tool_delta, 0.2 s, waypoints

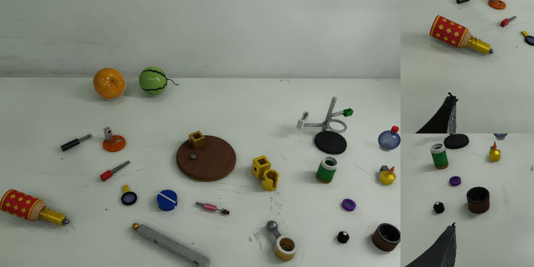R 341 407 156, 7 40 91, 99 9 -11, 100. L -255 408 149, 8 42 90, 99 -13 -2, 100. Camera 527, 1 67 74, 100 -1 0

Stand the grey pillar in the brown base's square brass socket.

L503503499499497504495
